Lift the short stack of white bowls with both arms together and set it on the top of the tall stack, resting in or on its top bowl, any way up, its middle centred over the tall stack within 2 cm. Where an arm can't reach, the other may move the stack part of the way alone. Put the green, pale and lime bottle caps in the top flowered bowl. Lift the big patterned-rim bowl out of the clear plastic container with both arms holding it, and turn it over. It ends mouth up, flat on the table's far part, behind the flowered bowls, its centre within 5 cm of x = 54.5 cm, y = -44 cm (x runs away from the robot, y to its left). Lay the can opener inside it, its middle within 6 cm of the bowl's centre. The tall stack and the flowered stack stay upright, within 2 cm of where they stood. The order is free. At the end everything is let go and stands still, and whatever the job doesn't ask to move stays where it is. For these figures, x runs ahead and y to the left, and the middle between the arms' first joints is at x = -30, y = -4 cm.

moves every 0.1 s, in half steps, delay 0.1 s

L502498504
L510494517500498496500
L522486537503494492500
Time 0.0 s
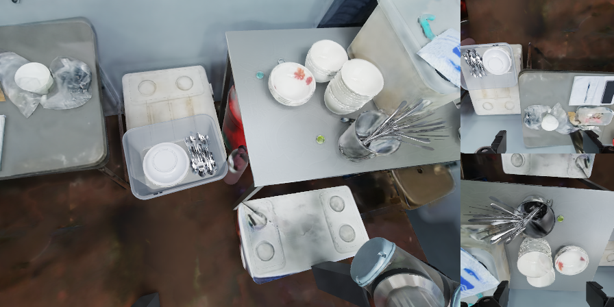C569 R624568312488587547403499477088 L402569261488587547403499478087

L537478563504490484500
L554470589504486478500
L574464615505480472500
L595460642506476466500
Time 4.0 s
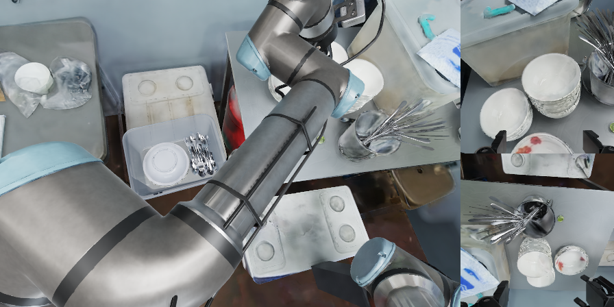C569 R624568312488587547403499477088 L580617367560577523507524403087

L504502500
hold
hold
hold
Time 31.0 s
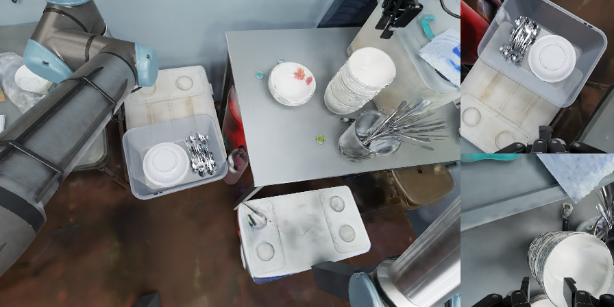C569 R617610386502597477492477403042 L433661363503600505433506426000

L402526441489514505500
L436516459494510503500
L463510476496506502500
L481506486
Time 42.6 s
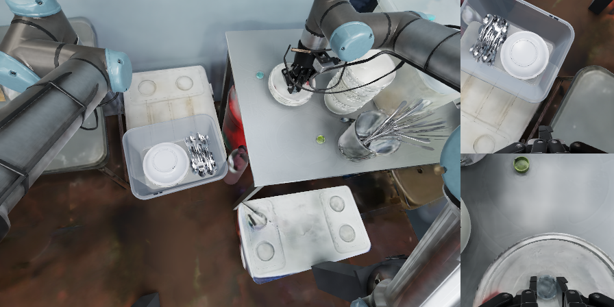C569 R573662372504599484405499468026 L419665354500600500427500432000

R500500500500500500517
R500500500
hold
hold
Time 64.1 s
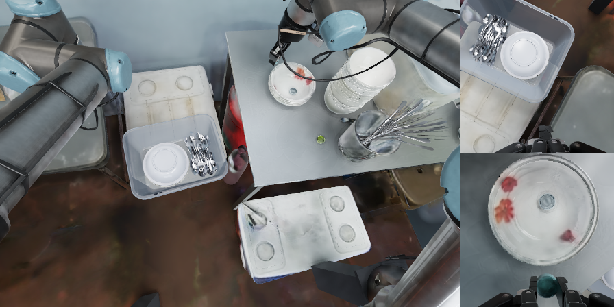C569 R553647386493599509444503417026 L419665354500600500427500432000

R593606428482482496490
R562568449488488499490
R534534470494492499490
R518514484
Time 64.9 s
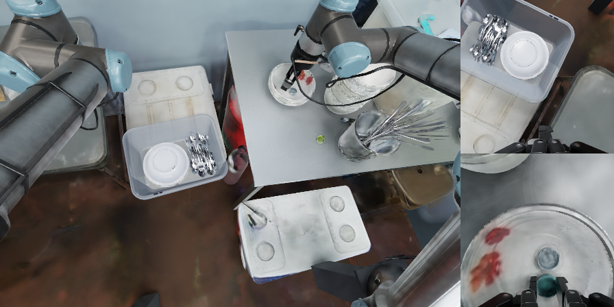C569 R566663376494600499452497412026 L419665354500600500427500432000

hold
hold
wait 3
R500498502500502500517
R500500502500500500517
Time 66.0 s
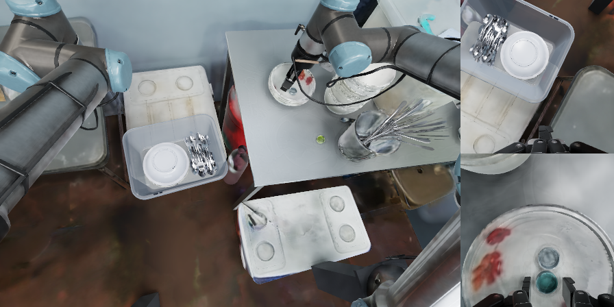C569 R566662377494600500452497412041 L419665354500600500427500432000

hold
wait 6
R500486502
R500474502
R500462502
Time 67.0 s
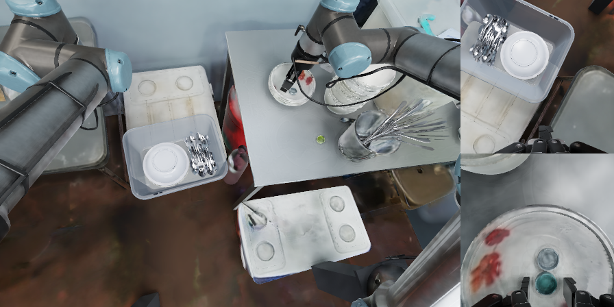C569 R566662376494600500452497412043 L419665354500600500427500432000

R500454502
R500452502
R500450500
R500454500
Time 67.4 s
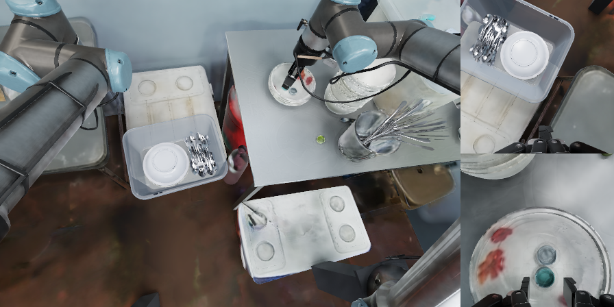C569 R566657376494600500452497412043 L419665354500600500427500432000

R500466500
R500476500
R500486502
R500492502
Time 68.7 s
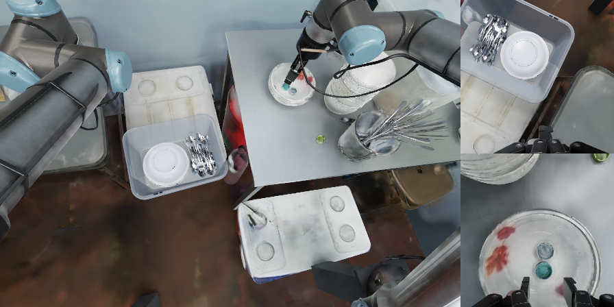C569 R566652376494600500451497413043 L419665354500600500427500432000

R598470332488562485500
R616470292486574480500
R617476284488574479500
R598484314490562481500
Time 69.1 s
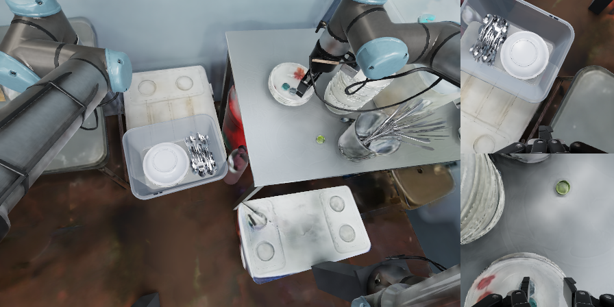C569 R576648359499600496433497426043 L419665354500600500427500432000

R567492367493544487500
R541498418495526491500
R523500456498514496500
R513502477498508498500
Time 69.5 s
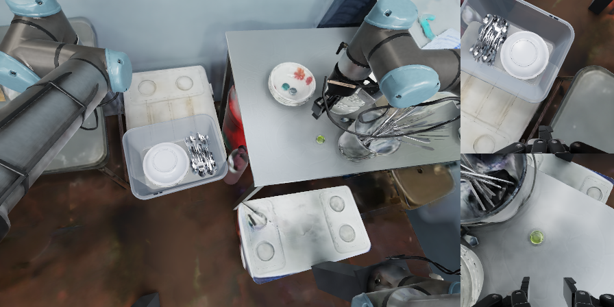C569 R585647341504600493419499441043 L419665354500600500427500432000

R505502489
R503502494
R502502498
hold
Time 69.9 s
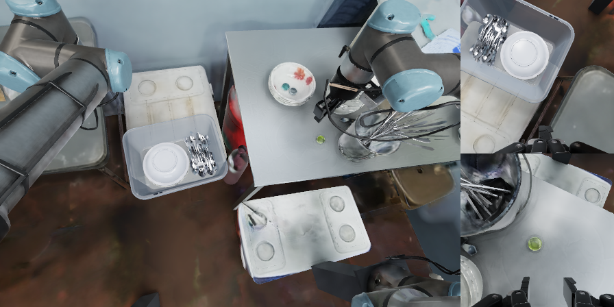C569 R586647339505600492418500443043 L419665354500600500427500432000

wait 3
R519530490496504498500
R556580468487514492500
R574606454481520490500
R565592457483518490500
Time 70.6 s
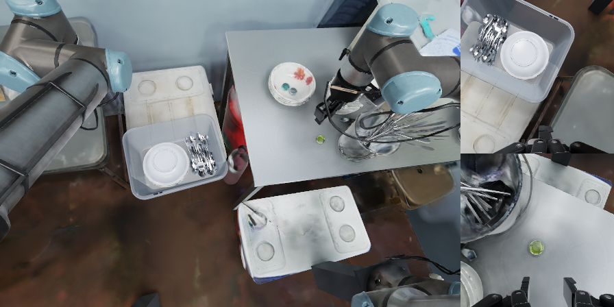C569 R589650338506599490416499445043 L419665354500600500427500432000

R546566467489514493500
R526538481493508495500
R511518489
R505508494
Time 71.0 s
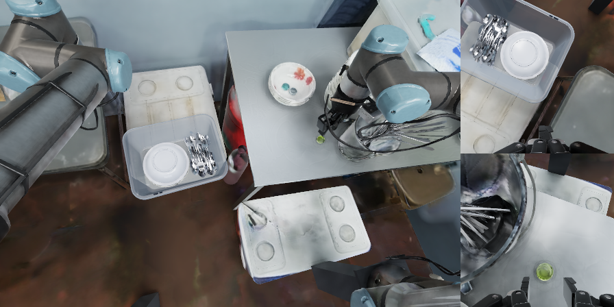C569 R596659334508598484413499451043 L419665354500600500427500432000

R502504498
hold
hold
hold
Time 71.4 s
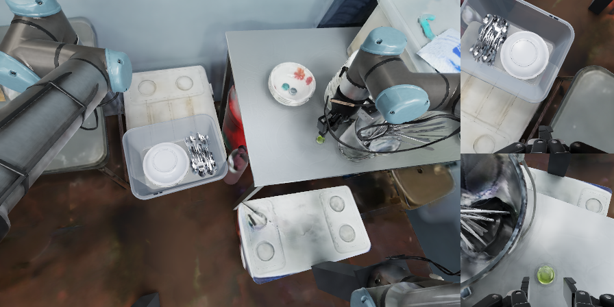C569 R596660333509598483413499451043 L419665354500600500427500432000

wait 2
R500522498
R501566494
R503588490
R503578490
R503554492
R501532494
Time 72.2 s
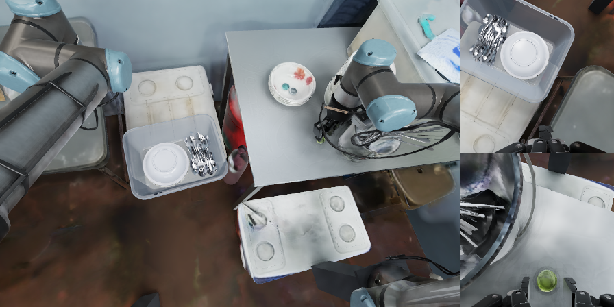C569 R596668332509598483413499451043 L419665354500600500427500432000

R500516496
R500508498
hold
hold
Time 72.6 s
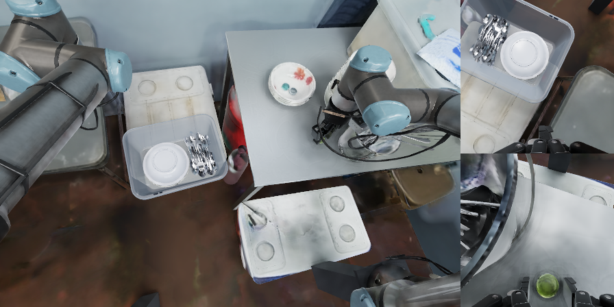C569 R596671332509598483413499451043 L419665354500600500427500432000

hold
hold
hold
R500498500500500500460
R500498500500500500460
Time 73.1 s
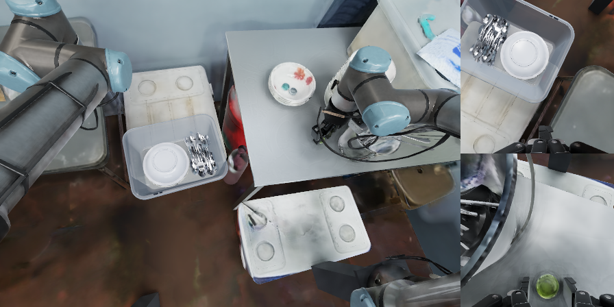C569 R597671332509598483413499451043 L419665354500600500427500432000

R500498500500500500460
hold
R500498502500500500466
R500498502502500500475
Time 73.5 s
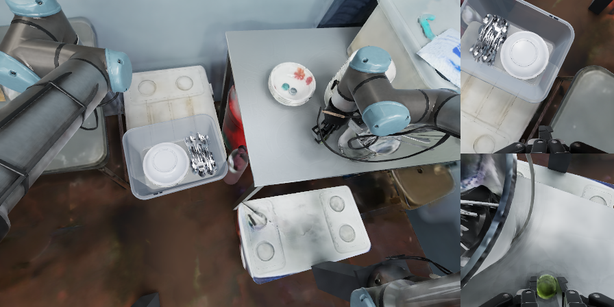C569 R597671332509598483413499451025 L419665354500600500427500432000

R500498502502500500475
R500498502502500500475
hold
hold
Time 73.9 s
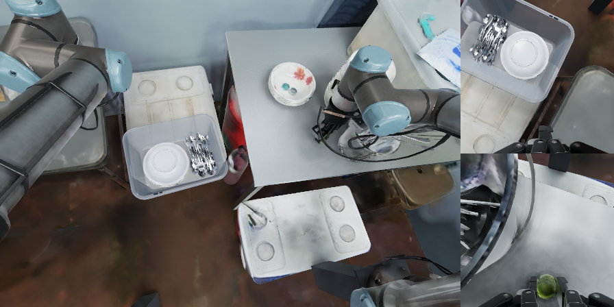C569 R596671332509598483413500451025 L419665354500600500427500432000

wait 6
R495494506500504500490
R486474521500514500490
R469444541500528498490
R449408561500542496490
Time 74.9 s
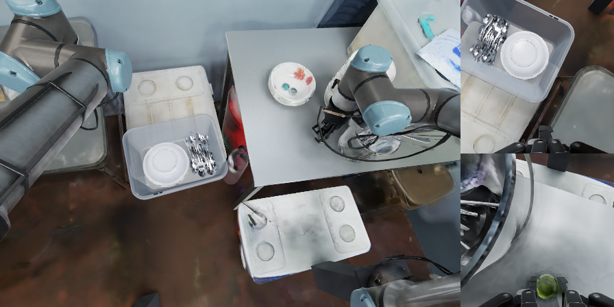C569 R596670333508598483412500453025 L419665354500600500427500432000

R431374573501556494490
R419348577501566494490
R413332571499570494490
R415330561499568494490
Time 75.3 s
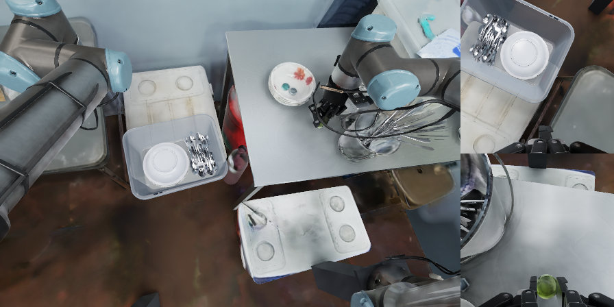C569 R589657341507598482404501473025 L419665354500600500427500432000

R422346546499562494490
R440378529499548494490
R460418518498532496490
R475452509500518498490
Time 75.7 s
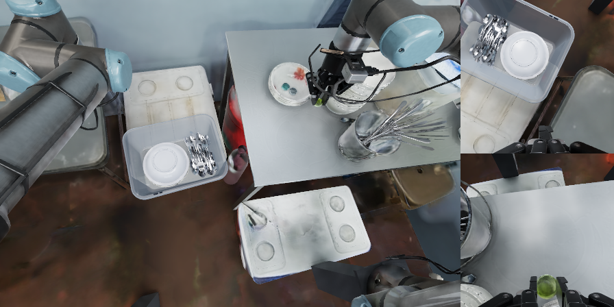C569 R580638347504598480400504498025 L419665354500600500427500432000

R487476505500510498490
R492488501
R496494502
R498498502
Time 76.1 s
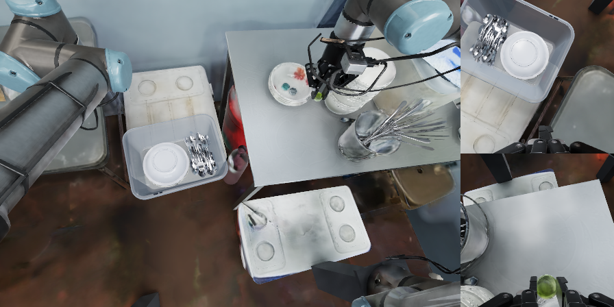C569 R578634348504598480400505504025 L419665354500600500427500432000

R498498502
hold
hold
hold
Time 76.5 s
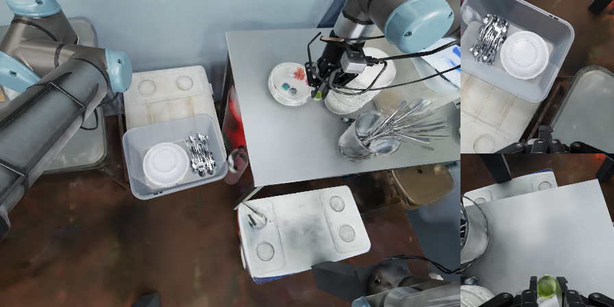C569 R577633348504598480400505505025 L419665354500600500427500432000

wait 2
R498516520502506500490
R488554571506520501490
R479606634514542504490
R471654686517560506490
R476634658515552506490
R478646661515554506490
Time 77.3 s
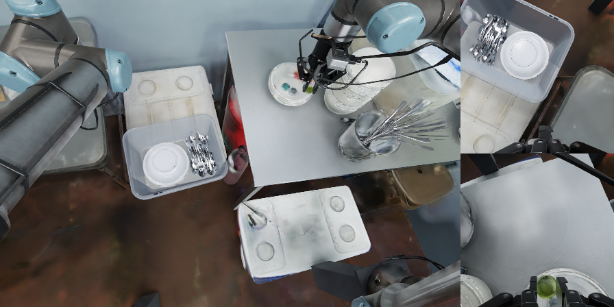C569 R575644361501599484402504519025 L419665354500600500427500432000

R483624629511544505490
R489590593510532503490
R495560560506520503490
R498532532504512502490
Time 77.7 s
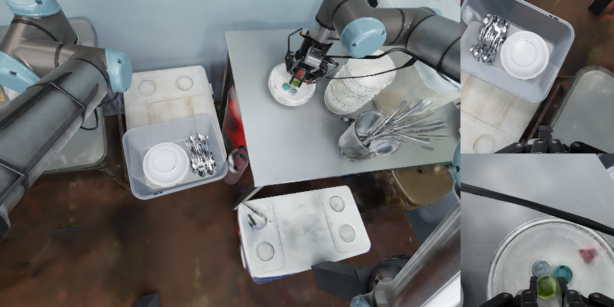C569 R573659377496599489407500537025 L419665354500600500427500432000

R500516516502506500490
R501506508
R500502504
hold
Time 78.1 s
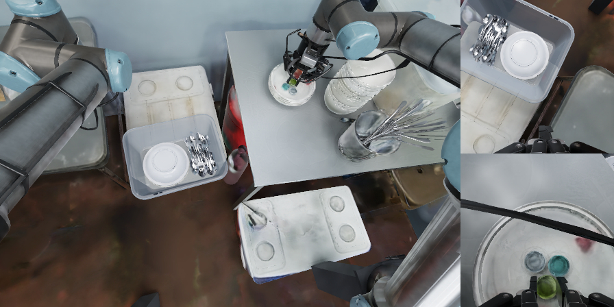C569 R572662380495599491408500540025 L419665354500600500427500432000

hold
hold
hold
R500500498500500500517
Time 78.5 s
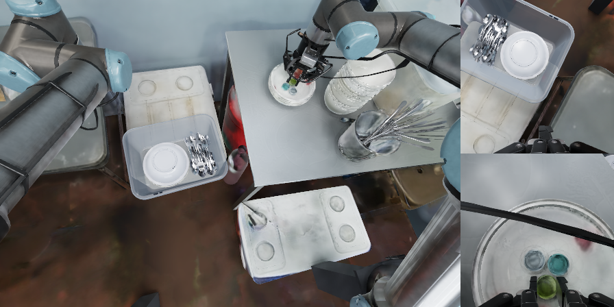C569 R573662380496599491409500541025 L419665354500600500427500432000

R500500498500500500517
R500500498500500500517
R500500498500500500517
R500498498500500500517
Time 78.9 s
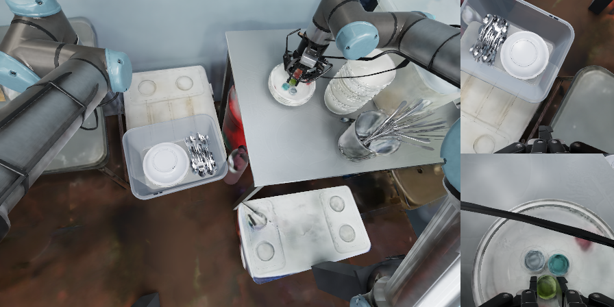C569 R573662380496599491409500541033 L419665354500600500427500432000

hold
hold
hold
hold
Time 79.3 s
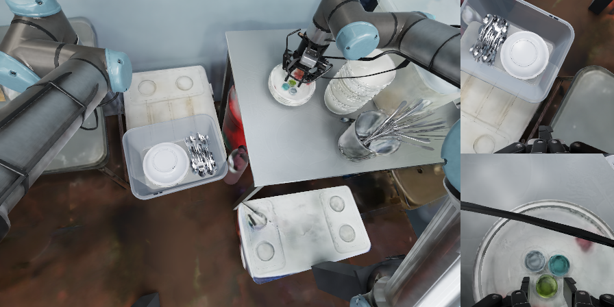C569 R573662380496599491409500541043 L419665354500600500427500432000

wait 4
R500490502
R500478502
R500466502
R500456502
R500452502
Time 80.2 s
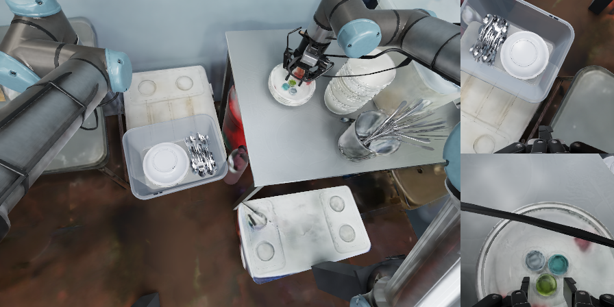C569 R573660380496599491409500541043 L419665354500600500427500432000

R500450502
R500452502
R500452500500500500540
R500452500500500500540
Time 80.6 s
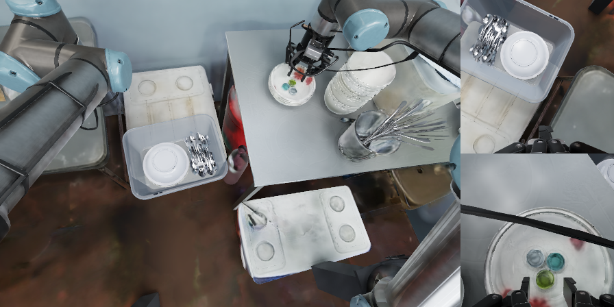C569 R573654380496599491409500541043 L419665354500600500427500432000

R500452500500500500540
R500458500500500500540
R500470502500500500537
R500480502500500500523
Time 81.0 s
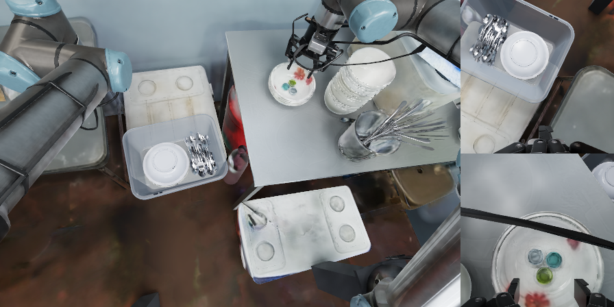C569 R573649380496599490409500541073 L419665354500600500427500432000

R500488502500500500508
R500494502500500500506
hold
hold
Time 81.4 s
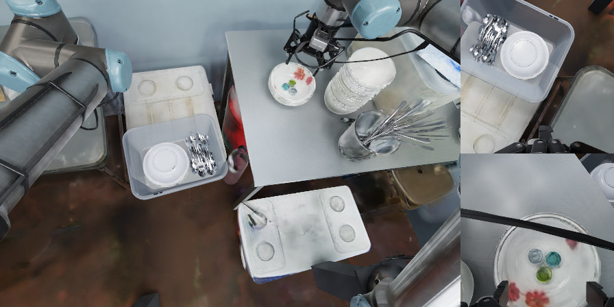C569 R573647380496599490409500541088 L419665354500600500427500432000

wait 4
R476506499502490498500
R416520495507468491500
R333536485514436479500
R250554468522406468500
R280548469517418472500
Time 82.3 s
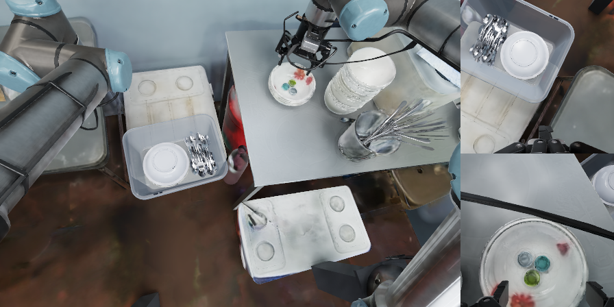C569 R564648380500600493404502529088 L419665354500600500427500432000

R246550449522408468500
R247546437521412470500
R301536445517432476500
R335530449514444481500
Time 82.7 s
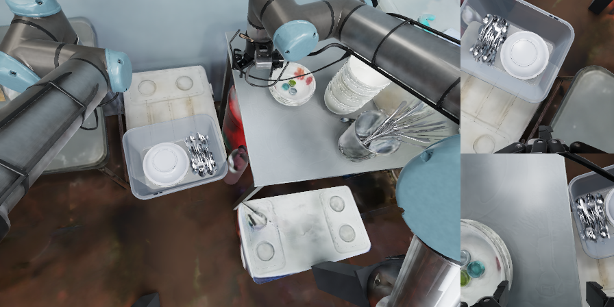C569 R534654375514599505401514493088 L419665354500600500427500432000

R393520464510464487500
R436514477505478493500
R465510488502488496500
R485508494500494498500
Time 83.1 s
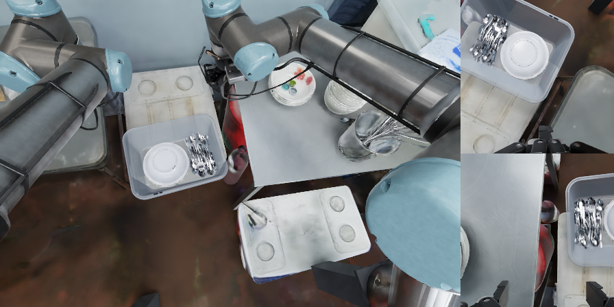C569 R519656370518598512405521476088 L419665354500600500427500432000

R492506497
R496506498
R498504500
hold
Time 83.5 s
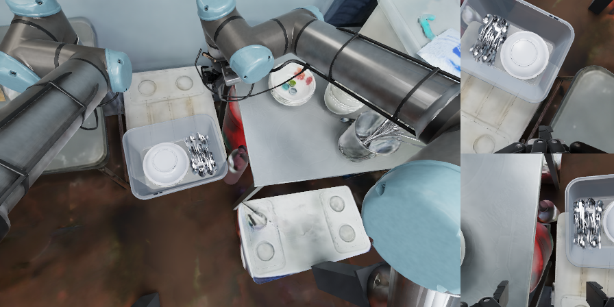C569 R517657369519597513406521474088 L419665354500600500427500432000

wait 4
R490526497500496498500
R460594483503480490500
R418694459504458478500
R422682459504460480500
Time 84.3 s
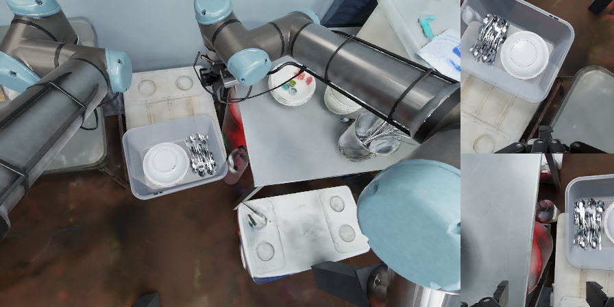C569 R515661369520597513407523472088 L419665354500600500427500432000

R398764424505442470500
R421708435503456476500
R409778395506440468500
R433718412505454474500
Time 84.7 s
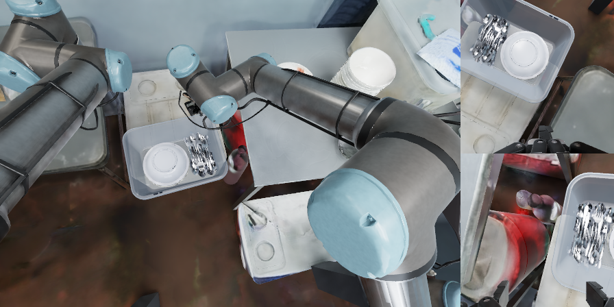C569 R504688362526594520417533454088 L419665354500600500427500432000

R430776373506440466500
R451712396505454474500
R457748364506444468500
R472686394505458476500
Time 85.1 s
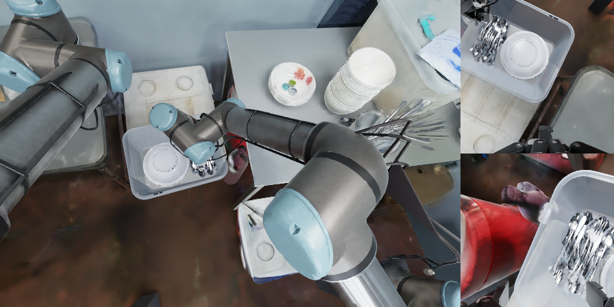C569 R496718350532590528434543438088 L419665354500600500427500432000

R481696381505454474500
R490664396504462478500
R495620421502472484500
R498578447501482490500
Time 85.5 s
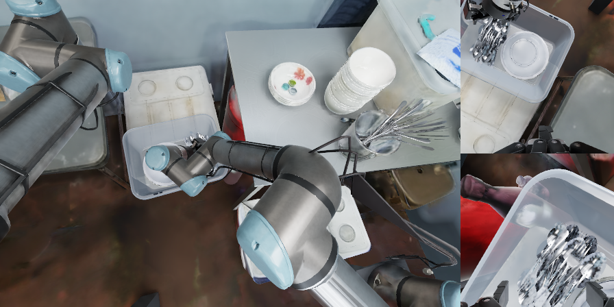C569 R493741336535586536451550429088 L419665354500600500427500432000

R501542470501490494500
R502522484500494496500
R501510492
R500506496
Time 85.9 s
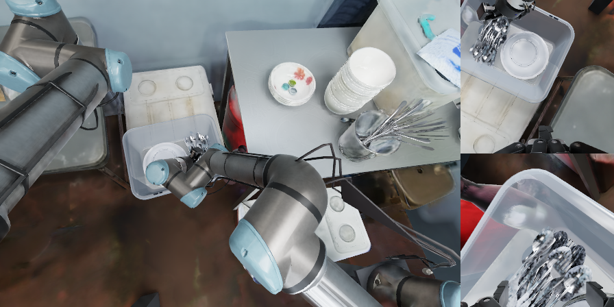C569 R493748332536585539457552426088 L419665354500600500427500432000

hold
hold
hold
hold
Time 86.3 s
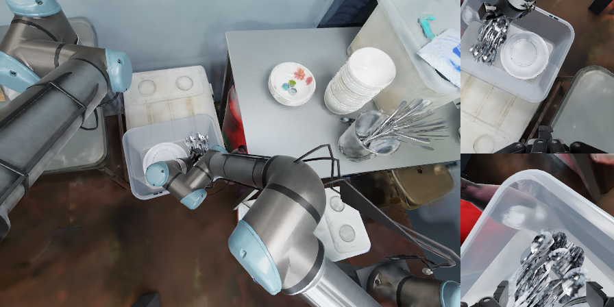C569 R493748331536585539458552426088 L419665354500600500427500432000

hold
L504524504498500502500
L511586513495502506500
L524676521488506513500
L536772522484510520500
L532740518486510519500
L538798502481512522500
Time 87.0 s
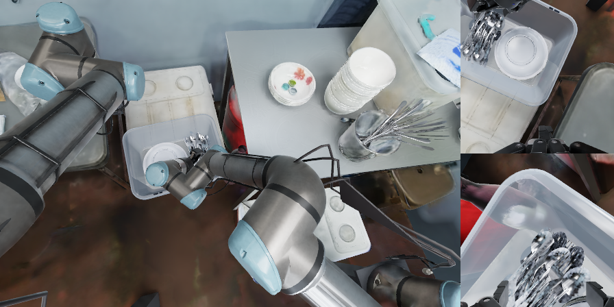C569 R493748331536585539458552426088 L421682356496600496426494433000

L527724497486508517500
L531774479484510520500
L522708480488508515500
L522744462486510519500
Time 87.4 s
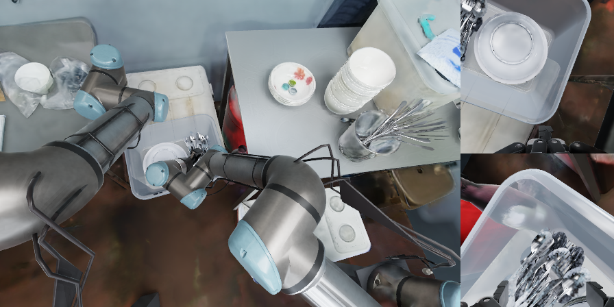C569 R493748331536585539458552426088 L425713356487599490424484437000

L520746450488512519500
L515696457490510515500
L510660461493508511500
L507602473495504507500
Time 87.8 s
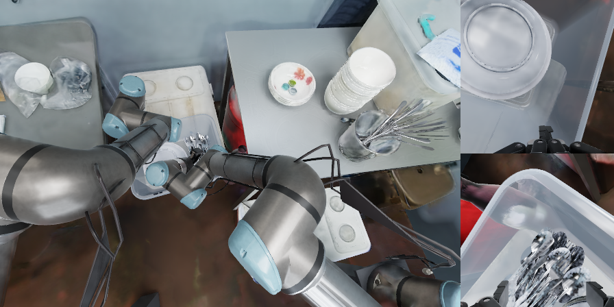C569 R493748331536585539458552426088 L427741352480597485423475442000

L504562482
L503534490
L500518496
L500510498
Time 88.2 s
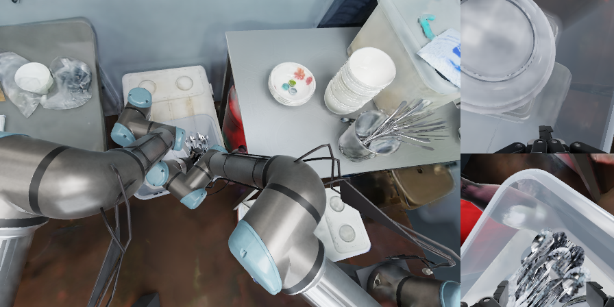C569 R493748331536585539458552426088 L428750349477596484423473443000

L500504500
hold
hold
hold
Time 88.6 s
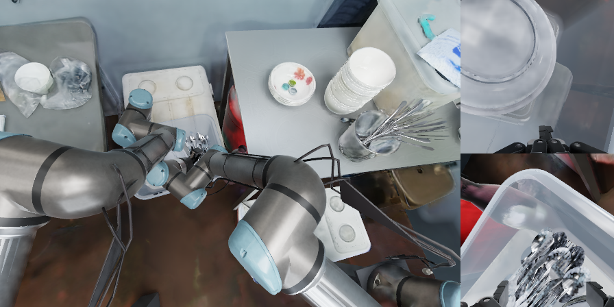C569 R493748331536585539458552426088 L428751349477596484423472443000

hold
R500512500 L500510498
R498524500 L502522498
R496536502 L502532498
R496544500 L504540498
R496546500 L504542498
R496546500 L504542496
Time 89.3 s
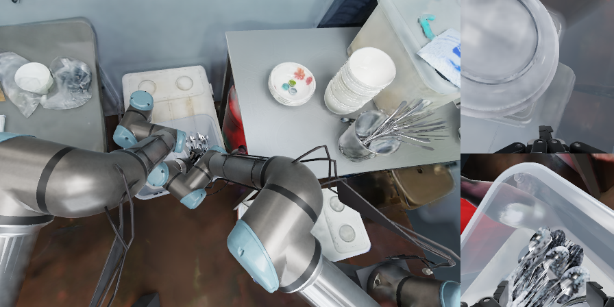C569 R492751332536585539458552426088 L428754349477596484423472443000

R496544500 L502540496
R496540500 L502536496
R496538500 L502534498
R498530500 L502526498
